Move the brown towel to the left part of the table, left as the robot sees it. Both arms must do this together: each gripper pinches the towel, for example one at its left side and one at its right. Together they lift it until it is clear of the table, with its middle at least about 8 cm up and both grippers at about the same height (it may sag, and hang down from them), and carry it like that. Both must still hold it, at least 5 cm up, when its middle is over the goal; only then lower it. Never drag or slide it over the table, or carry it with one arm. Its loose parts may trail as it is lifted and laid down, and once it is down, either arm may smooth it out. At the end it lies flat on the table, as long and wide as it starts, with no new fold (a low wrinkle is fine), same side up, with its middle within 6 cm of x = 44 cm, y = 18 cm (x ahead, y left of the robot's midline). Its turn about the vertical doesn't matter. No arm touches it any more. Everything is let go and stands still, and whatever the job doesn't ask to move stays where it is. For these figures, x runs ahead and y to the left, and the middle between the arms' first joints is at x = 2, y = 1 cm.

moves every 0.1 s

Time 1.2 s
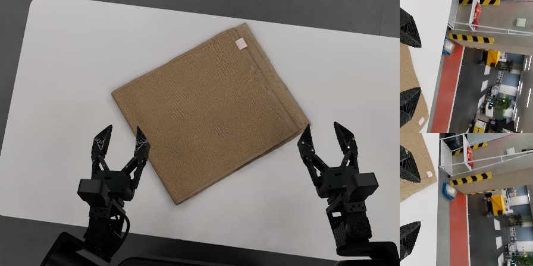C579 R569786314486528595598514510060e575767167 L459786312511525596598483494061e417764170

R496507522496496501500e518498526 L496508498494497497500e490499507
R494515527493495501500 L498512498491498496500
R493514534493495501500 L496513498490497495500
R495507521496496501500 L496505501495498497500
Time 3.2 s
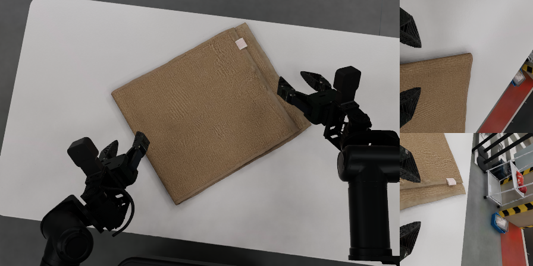C579 R556814349457557570590532529060e580751223 L458815310509571570588462528061e418768188

R498506502498498500500e503491509 L503506502e493498508
R501508501 L501507502498500499500
R501504502 L501504500
R498501501
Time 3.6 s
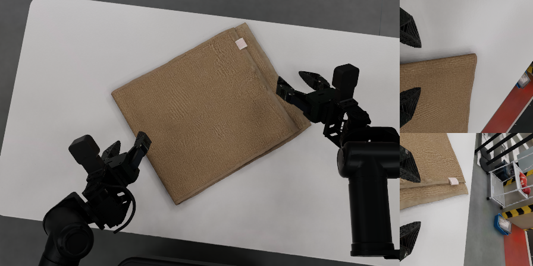C579 R556816349456558568590532530060e580749226 L459817310509573568587461530061e416768190

hold
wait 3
R499503499 L500502501
R499506499 L501505501
R498508498 L501507501
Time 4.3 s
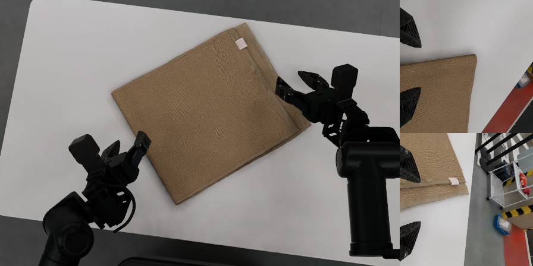C579 R556817350456558569590532530060e579749226 L458817310509573568587461530061e416768190

R498509498 L502507500
R497508498 L502506500
R498508497 L502506500e494498502
R498508498 L501506500e493498503
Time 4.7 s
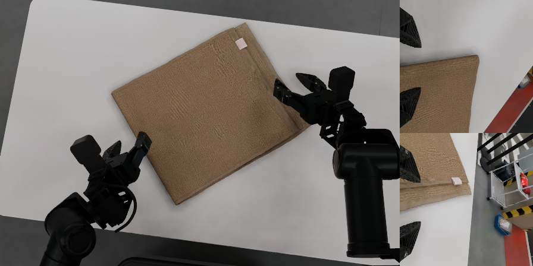C579 R555820349456558569590532530060e578749226 L459820310509573568587461530061e416768190

R498509497 L502507501
R497508498 L504508501
R498508498e502498502 L504507502
R498508498e502497502 L504507501
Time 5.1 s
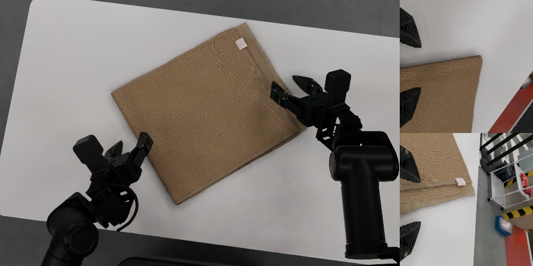C579 R553823348456558568590533530060e578749226 L459823311509573568587461530061e416768191

R501508498 L504507502
R499507498 L504508501
R498507499 L504507501
R498508499 L504507501e497499504
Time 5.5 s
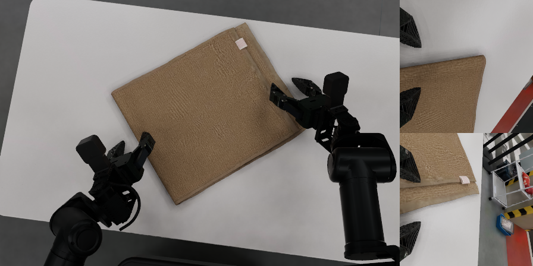C579 R553825348456558568590532530060e577749227 L460825311509573568587461530061e417768191

R498506499 L503505501e496499504
R498505499 L503506501
R498506498 L504507501
R500500500 L500500500
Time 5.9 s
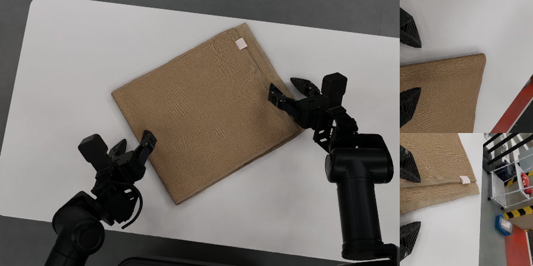C579 R553827348456557569590532531060e576749228 L461826312509572569587461530061e416768193

R500500500500500500500 L500500500
hold
hold
R501504498500500500460 L501503498501500500460
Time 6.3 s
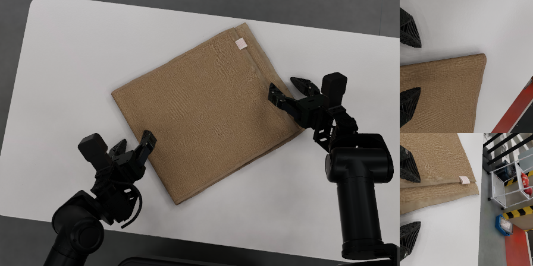C579 R553827348456557569590532531056e576749228 L461826313509572569587461529057e416768193

R502506496500500500460 L502506497501500500460
R501505497500500500460 L502506496500500500460
R500505497499500500466 L502505496499500500465
R500504497499500500478 L499505496499500501476
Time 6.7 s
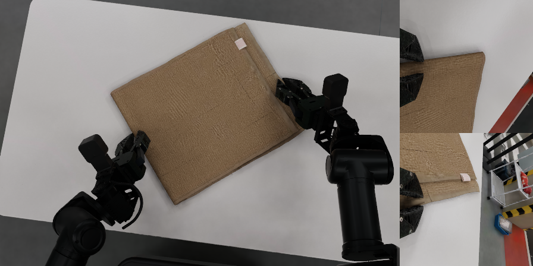C579 R554827348457557570590531531013e576749228 L461826313509571570587461529018e416768193

R498503497499500501487 L501505496499500500481
R498503497499500500487 L503505496499500499484
R497503497499500500487 L503505495499501499486
R497503497 L504505495499501499487
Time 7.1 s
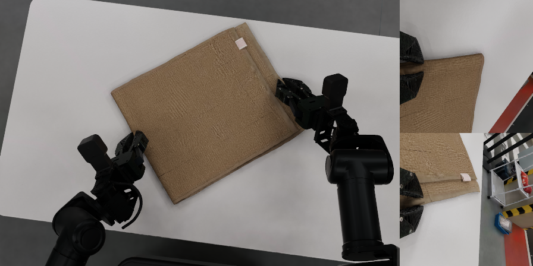C579 R554827348457557570590531530013e576749227 L460827313508571570587461530014e416768193

R497503497 L504505495498501500487
R497503497 L504505495
R492481494 L510483498
R487459491 L515461501
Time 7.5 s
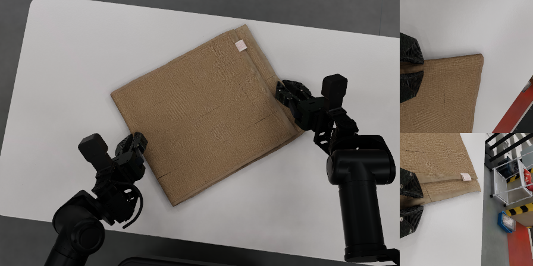C579 R553824346458560569591531528013e578751224 L460823312506573568588463531011e416768194

R483442494502498502490 L520445507501501498489
R480440495502498502490 L521441509502502497489
R491441498 L512443505502501498489
R500438503 L504442504
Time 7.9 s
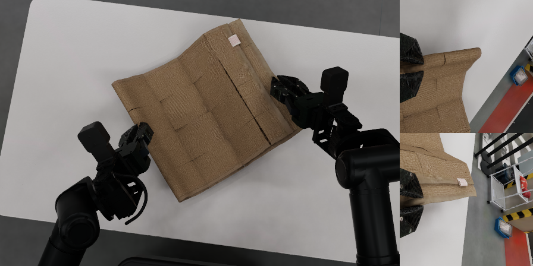C579 R547802343456559567590533530012e584752219 L466801314509573568587462530011e417768200

R503437505 L502442503e496497522
R503437505 L501441504e495495527
R502459505 L500463504
R503481505 L501486503
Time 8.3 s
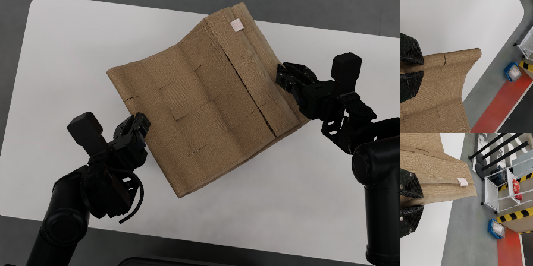C579 R548784344456558568590532531012e587749222 L466783315509572569587460530011e416767207

R502497501
R502497502
R502497502
R502497502
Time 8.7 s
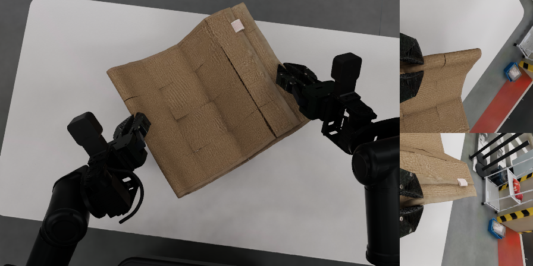C579 R548784344456558568590532530012e587749222 L466783315509572569587460530011e416767207

R501497502
R501497501
R501498501
hold
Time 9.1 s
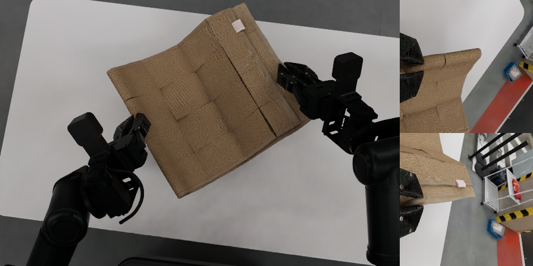C579 R548784345456558569590532530012e587749222 L466784315509572569587461530011e416767207

hold
hold
hold
hold
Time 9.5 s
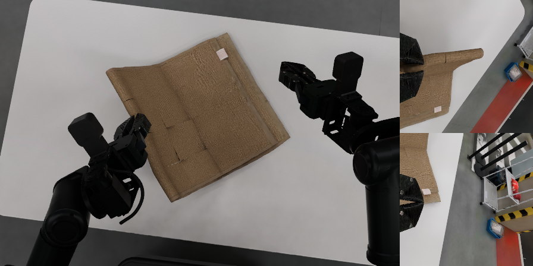C579 R548783345456558569590532530000e587748222 L466784314509572569587461530010e416767207

hold
hold
hold
hold
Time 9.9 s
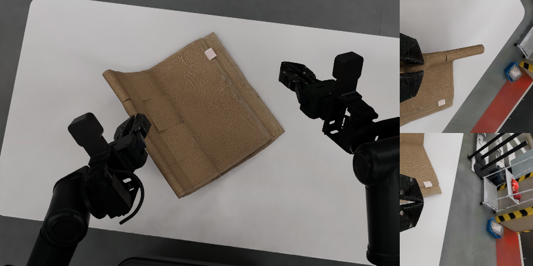C579 R548783345456558569590532530000e587748222 L466784314509572569587461530010e416767207

hold
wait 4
R495515502498496499540
R490529503496492499540
R489535504495491498540
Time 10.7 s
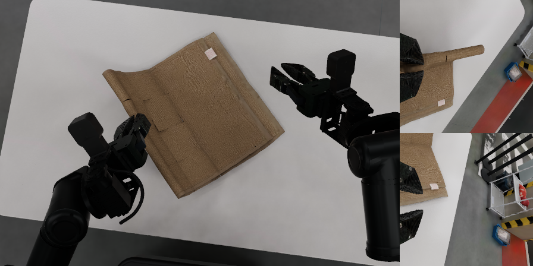C579 R545791345452560563587532536031e586746225 L466784315509572569587461530010e416767207

R494522503497495498534
R492522502498495499523
R490528501498493499513
R490534499496493498505
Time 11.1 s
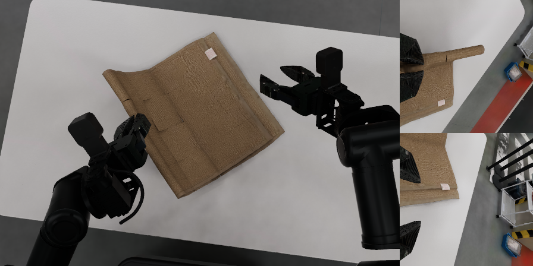C579 R542802346447563557585532543059e584743229 L466784315509572569587461530010e416767207

R493522500497496499500
R494517499498498499500
R495517499499498499500
R494517498499497500500
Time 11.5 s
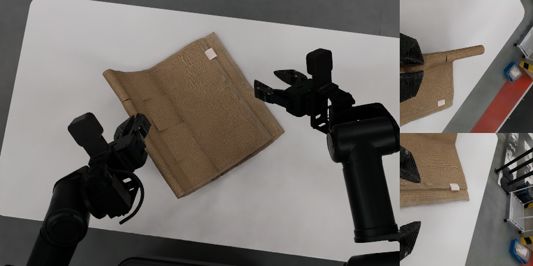C579 R540809345446566553583532545059e581742232 L466784315509572569587461530010e416767207

R496513498
R497510499
R496509499500499500500
R497509498
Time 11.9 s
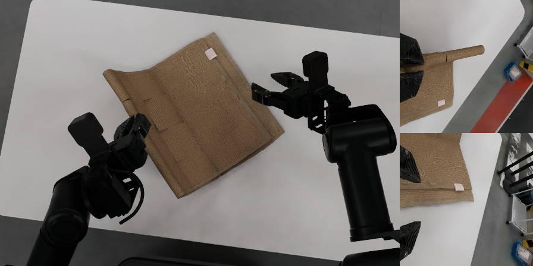C579 R538813345445566552583533546059e579742233 L466784315509572569587461530010e416767207

R497508499499499500500
R497507499
R497506500500499499500
R499504500
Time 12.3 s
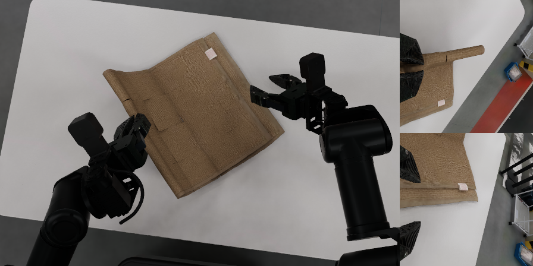C579 R538816344445567550582532547059e577742234 L466784315509572569587461530010e416767207

hold
hold
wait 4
R498503499
R497505498
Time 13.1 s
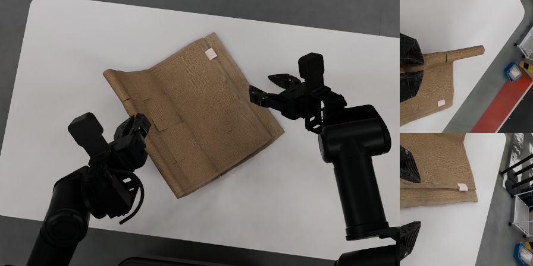C579 R537817344445566551582532547059e577742234 L466784315509572569587461530010e416767207

R497508497
R498509497
R498509497
R498509497
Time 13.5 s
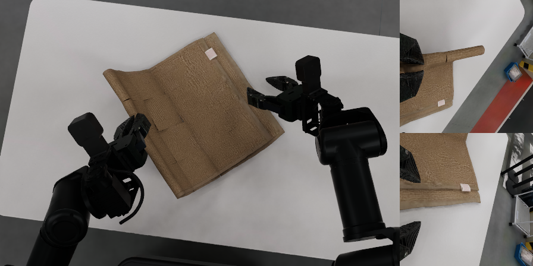C579 R536819344445566551582532547059e576743234 L466784315509572569587461530010e416767207

R497509497
R498507497
R498507498
R499508498e500497502
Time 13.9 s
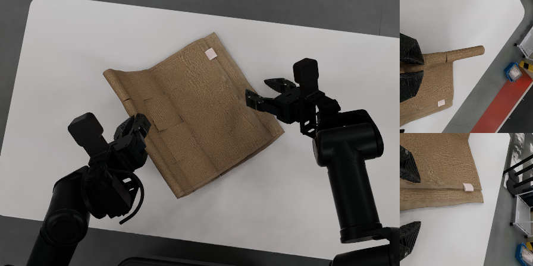C579 R535822343445566551582533547059e575744234 L466784315509572569587461530010e416767207

R498508497e500497503
R501508498
R500508498
R498507499
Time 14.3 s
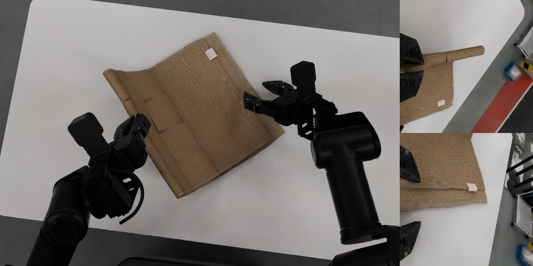C579 R534825343445566551582532547059e574743234 L466784315509572569587461530010e416767207

R498508498
R498508498
R499505498
R499506498
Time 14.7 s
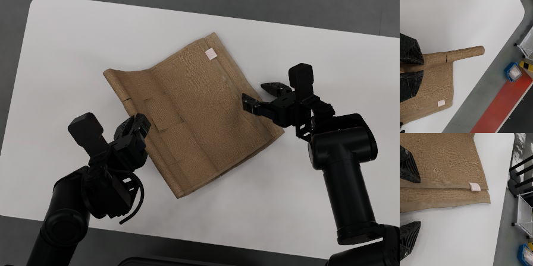C579 R534827342445566551582532547059e573743234 L466784315509572569587461530010e416767207

R498507498
R500500500
R500500500500500500500
hold
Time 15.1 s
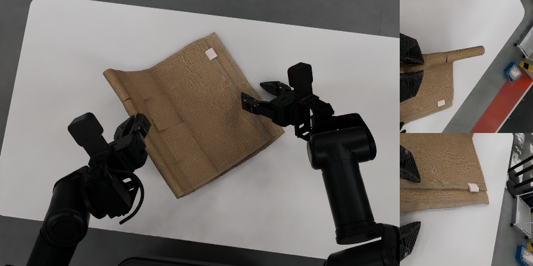C579 R533827343445566551582532547060e572743235 L466784315509572569587461530010e416767207

hold
R501504497500500500460
R502505496500500500460
R502505497499500500460
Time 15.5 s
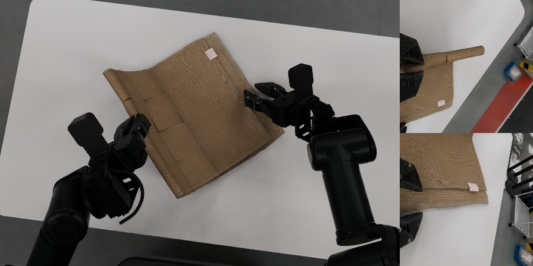C579 R533827343445565552582532548033e573744234 L466784315509572569587461530010e416767207

R501504497499500500466
R501504497499500500477
R500503497499500500489
R500503498499500500490
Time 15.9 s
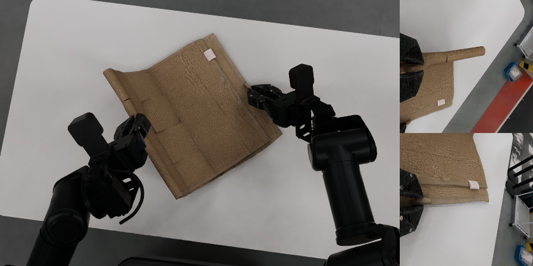C579 R534827343444565552582532548011e572744234 L466784315509572569587461530010e416767207

R500503498499500500490
R500503498
R500503498
R500503498
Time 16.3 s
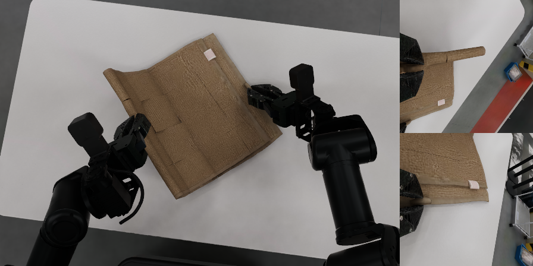C579 R534827343444565551582532548010e573743234 L466784315509572569587461530010e416767207

R503488500 L500496500
R506474502 L500493500
R508462507 L500491501
R505473506 L499493501
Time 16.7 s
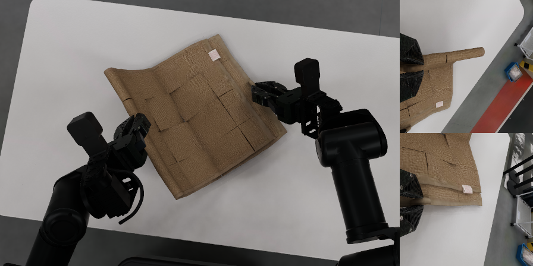C579 R536819343445566550582532547010e578742233 L467782314509572569587460530010e416767208

R505472507 L499493501
R506468506 L500492501e494496507
R509458510 L500491501e493495508
R505471507 L500494501
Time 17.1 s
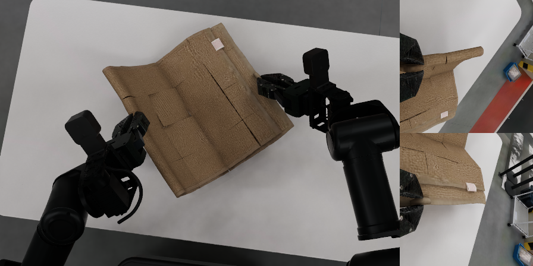C579 R538808345445566550582533547010e582740233 L466779315509572569587460530010e414766209

R506472507 L501494500
R506467506 L501492500
R509457510 L500491500
R505470508 L500494500
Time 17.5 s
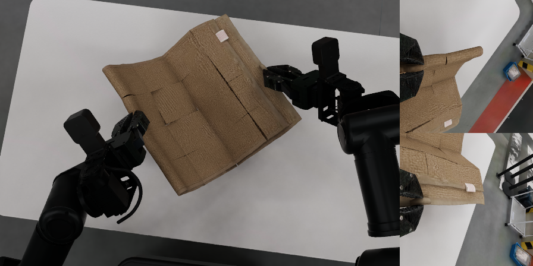C579 R541797346445566550582533547010e585736235 L466777315509572569587460530010e414766211

R506472507 L500494500e491495507
R507467506 L501492500e489493509
R508459509 L500491500
R505470507 L501494500
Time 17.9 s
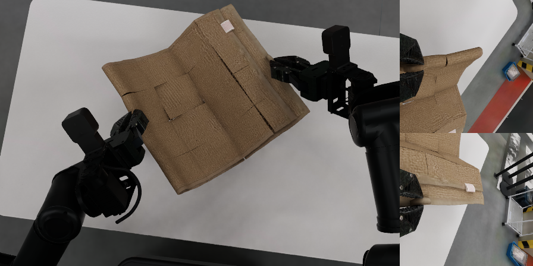C579 R543786348445566550582532547010e587732237 L466774315509572569587461530010e411764213

R504476506 L501495500
R504478505 L501496500
R504477505 L501496500e490493507
R504481504 L501496500e488492507
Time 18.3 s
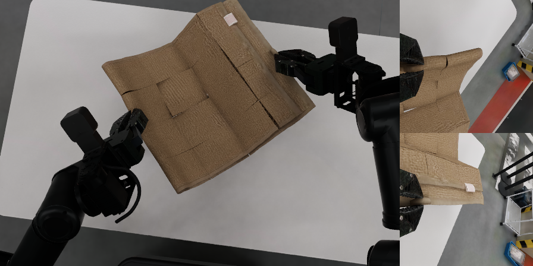C579 R545779349445567550582532547010e588728238 L466773315509572569587460530010e410763214

R503484504 L501496499
R502486504 L502497499
R502488503 L501498499
R502488502 L501498499e491493505
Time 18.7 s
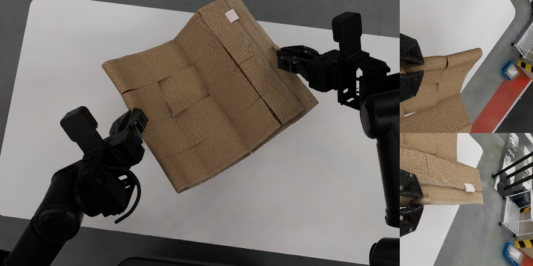C579 R545776350445566550582532547010e589727239 L466772315509572569587460530010e408762215

R502488503 L501498499e488492506
R502487503 L502498500
R501491502 L503499500
R501494502
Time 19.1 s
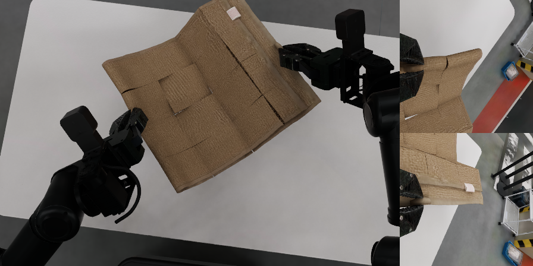C579 R546773350445566550582532547010e589725239 L466771315509572569587461530010e405760216

R500495502 Le495496503
R500496502 Le495496503
R500496501
R500496501
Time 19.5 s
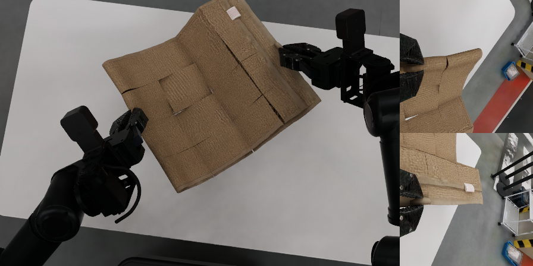C579 R546773350445566551582532547010e589725239 L466772315509572569587461530010e404759217

R500497501
R500498501
R500498501
hold
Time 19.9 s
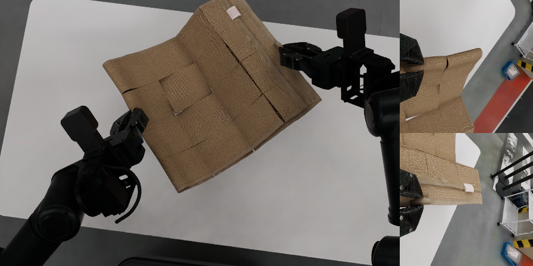C579 R546772350445566551582532547010e589725239 L466772315509572569587461530010e404759217

hold
hold
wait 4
R494500487500505500490 L489500499500505500491
R488500473500509500490 L478500498500509500491
